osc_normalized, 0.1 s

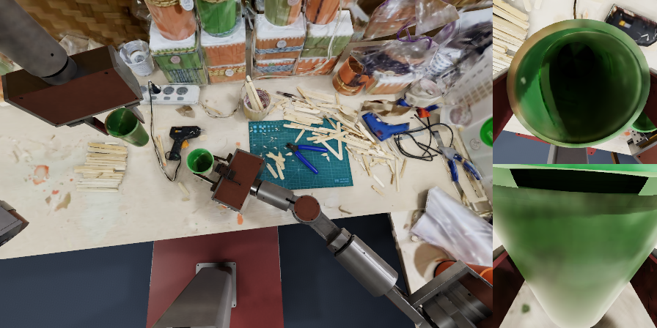R 415 -8 40, 43 87 -24, 90 -45 0, 56. L 469 139 200, 0 0 -100, 35 -94 0, 70. Camera 259 -109 609, 27 -3 -96, -2 -100 3

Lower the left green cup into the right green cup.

[0.000, 0.000, 0.000, 0.000, 0.000, 0.000, -0.19, -0.054, -0.151, 0.018, 0.000, 0.000, 0.000, -0.52]
